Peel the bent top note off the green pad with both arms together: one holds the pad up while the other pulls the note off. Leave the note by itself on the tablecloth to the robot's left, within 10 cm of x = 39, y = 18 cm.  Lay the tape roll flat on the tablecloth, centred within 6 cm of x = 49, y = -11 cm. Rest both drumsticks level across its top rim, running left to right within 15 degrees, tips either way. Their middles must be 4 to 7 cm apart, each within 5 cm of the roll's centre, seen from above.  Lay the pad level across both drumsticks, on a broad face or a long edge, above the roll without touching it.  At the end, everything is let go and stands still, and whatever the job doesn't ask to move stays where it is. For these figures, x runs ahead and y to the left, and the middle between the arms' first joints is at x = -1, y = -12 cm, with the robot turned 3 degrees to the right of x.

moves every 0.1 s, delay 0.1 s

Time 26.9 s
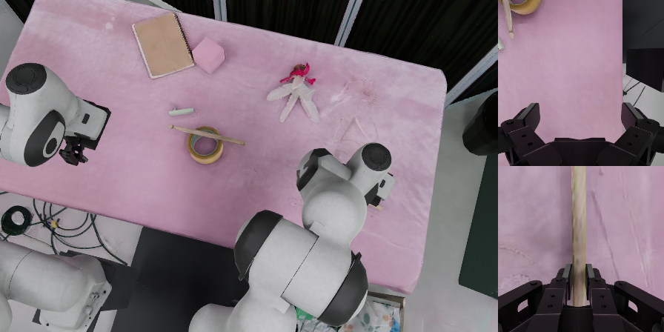C575 R572830320499600500451500413014e522687255 L406769332501600498471499404085e372684220

R486472503
R492487501
R498496500
R502502498
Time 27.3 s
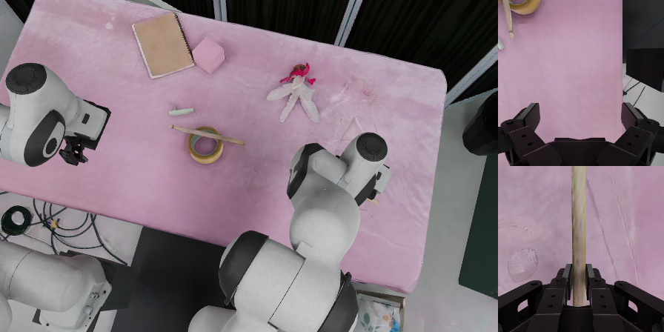C575 R567821321499600500451499413014e517683247 L406769332501600498471499404085e372684220

R502501500
hold
hold
R489500503500499500490
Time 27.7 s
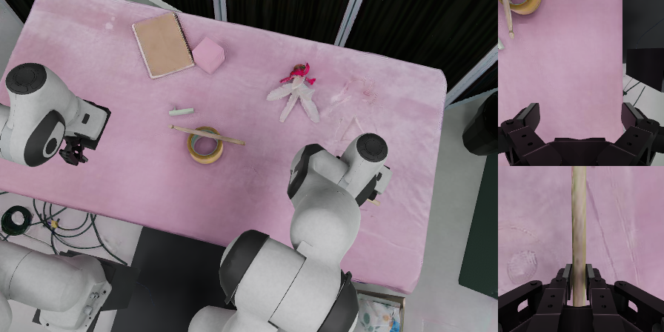C575 R567821321499600500451500413014e517683247 L406769332501600498471499404085e372684220

R479500506
R469499508500498500490
R468498508500497499490
R469498507
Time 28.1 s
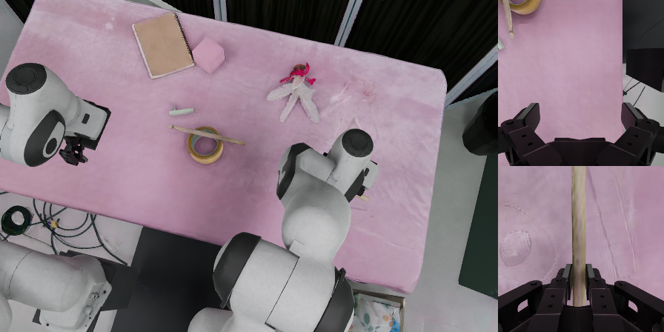C575 R556821324499600499454499411014e515682247 L406769332501600498471499404085e372684220

R469499508500498500490
R469499508500497500490
R470498508
R468498507501498500490
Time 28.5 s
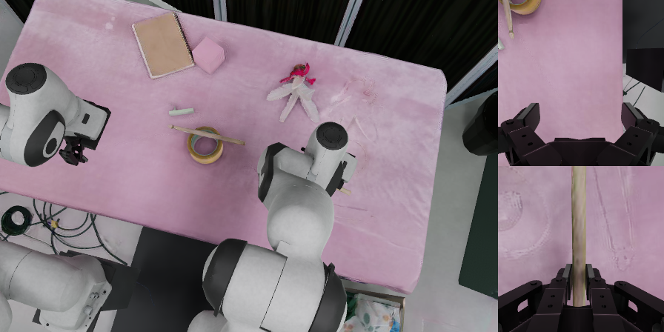C575 R543821328500600499457499410014e511681246 L406769332501600498471499404085e372684220

R469498507501497500490
R469499507
R469499508500498500490
R469499508
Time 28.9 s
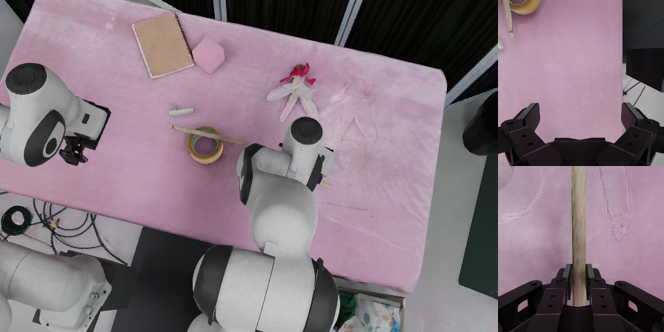C575 R529821331500600500461500408014e508681246 L406769332501600498471499404085e372684220

R470498508500498500490
R470498509500497500490
R469498509
R469499508499498500490
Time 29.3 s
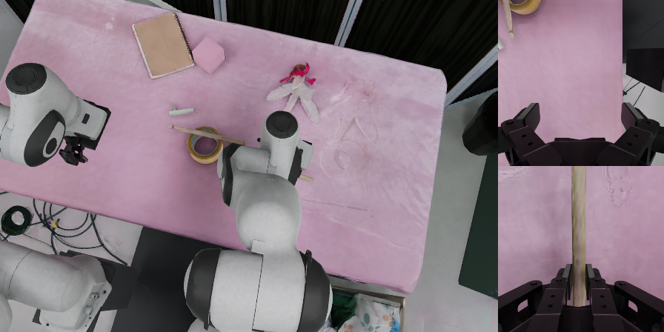C575 R516820335500600500464500407014e506681247 L406769332501600498471499404085e372684220

R470500508499497500490
R470500509
R470500509500498500490
R469499509
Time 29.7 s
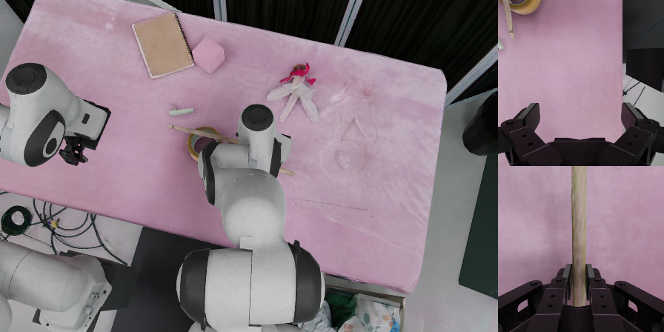C575 R503820338500600500468500405014e503682249 L406769332501600498471499404085e372684220

R469499509500498500490
R470499509500497500490
R470500509500498500490
R470500509499498500490
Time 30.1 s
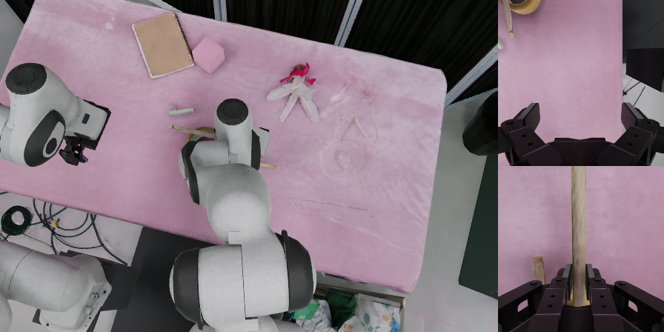C575 R489819341499600500471500404014e500683251 L406769332501600498471499404085e372684220

R469500509499498500490
R469499509500498500490
R470499509500497499490
R483500505
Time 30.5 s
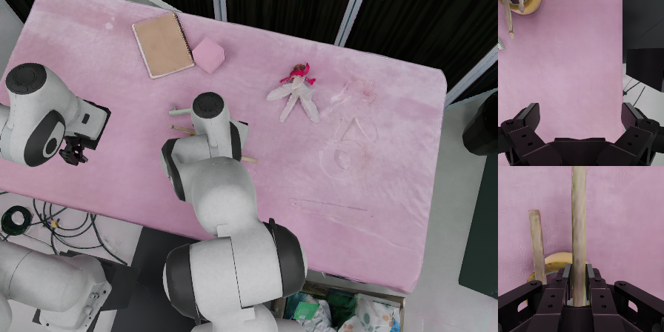C575 R476819345500600500475500403014e497684254 L406769332501600498471499404085e372684220

R486502505
R486503505500499500490
R480502506
R487501503
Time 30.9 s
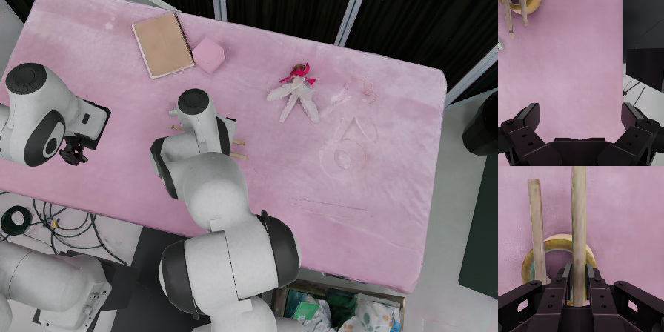C575 R469820347500600500477500403014e495686257 L406769332501600498471499404085e372684220

R497505502
R500509501
R497511502
R497508502
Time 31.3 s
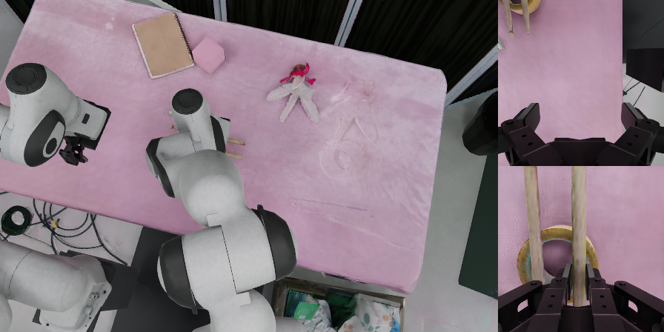C575 R467823347500600500477500403014e494687259 L406769332501600498471499404085e372684220

R497506502
R498504501
R499506501
R500506501
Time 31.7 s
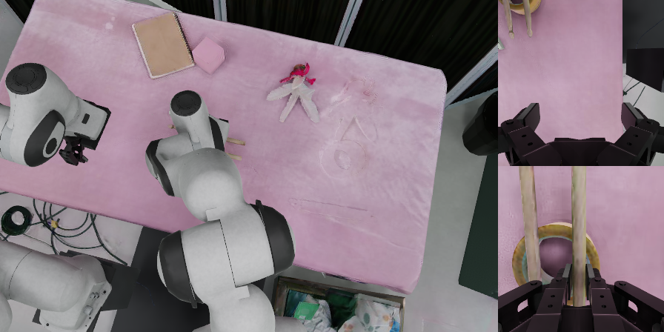C575 R467825347500600500477500403014e494688261 L406769332501600498471499404085e372684220

R500505501
R500502501
hold
hold
